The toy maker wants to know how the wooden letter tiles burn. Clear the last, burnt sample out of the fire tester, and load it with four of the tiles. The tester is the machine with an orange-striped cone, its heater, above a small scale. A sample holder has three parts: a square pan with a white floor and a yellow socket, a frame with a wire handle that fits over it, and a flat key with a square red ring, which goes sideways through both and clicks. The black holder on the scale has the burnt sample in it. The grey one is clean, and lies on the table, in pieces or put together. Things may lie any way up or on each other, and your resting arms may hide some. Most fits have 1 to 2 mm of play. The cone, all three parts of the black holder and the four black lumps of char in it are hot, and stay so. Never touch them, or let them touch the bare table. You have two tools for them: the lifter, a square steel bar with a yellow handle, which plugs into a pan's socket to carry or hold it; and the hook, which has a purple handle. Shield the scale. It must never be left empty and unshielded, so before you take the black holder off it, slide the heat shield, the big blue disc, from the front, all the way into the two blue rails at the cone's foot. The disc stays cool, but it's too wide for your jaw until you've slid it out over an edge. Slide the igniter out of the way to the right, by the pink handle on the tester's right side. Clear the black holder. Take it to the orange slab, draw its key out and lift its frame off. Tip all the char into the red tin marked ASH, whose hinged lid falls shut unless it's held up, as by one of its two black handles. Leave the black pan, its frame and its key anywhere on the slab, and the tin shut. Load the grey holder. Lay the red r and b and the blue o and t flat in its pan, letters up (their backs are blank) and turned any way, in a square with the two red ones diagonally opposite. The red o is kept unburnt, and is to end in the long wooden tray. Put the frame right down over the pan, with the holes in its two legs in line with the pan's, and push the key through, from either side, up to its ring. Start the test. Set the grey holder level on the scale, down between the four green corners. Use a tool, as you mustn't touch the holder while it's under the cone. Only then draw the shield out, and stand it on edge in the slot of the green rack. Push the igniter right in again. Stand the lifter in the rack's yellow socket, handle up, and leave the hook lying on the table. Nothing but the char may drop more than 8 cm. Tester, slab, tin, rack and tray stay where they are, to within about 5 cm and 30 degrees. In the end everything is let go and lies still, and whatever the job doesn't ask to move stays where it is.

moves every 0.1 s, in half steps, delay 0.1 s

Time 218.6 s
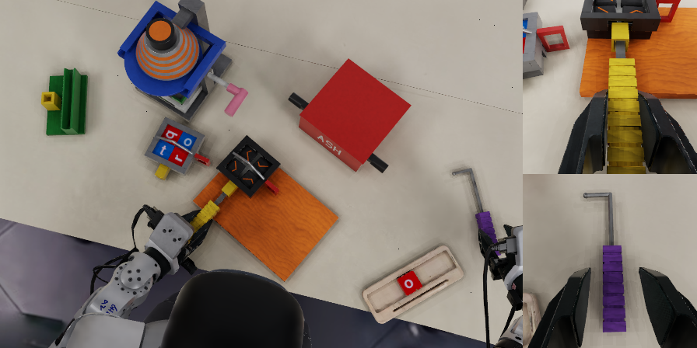C576 R591722283486561578599501516039e562679221 L476723288556548568577502436020e425691222

hold
hold
hold
hold
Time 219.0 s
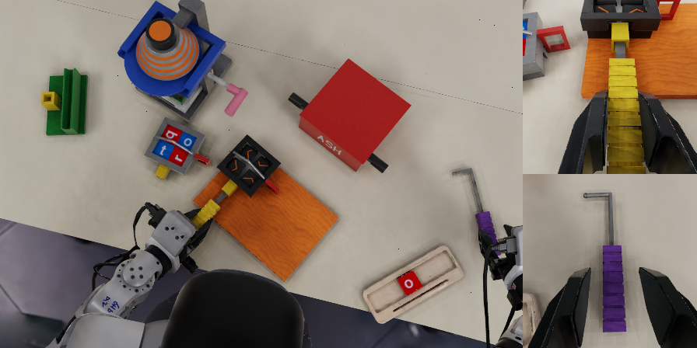C576 R591722283486561578599501516039e562679221 L476723288555550567576503436020e425692223

hold
R500506504
R498514511
R496524514
R496530511
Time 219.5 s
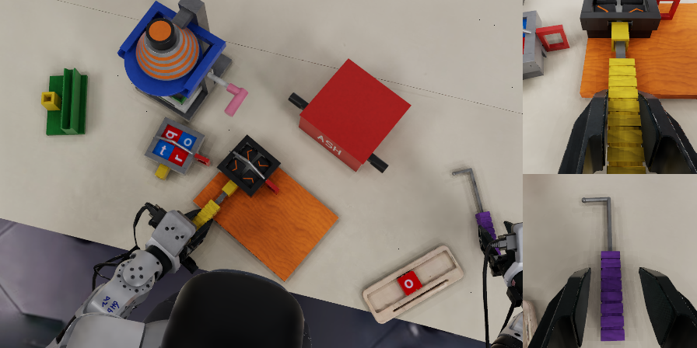C576 R591723285487560579599501516039e562679223 L476723288555550567576502436020e425692223

R494530510
R494528510
R495522504
R497512501
